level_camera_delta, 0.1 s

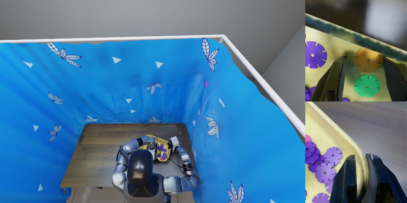R 117 1019 389, -44 63 64, 89 19 42, 11. L -24 1059 318, 0 97 -22, -100 1 7, 39. Camera 1075, -1 77 64, 100 2 0

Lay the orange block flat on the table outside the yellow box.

R501503499499501499489 L496507499501500502499
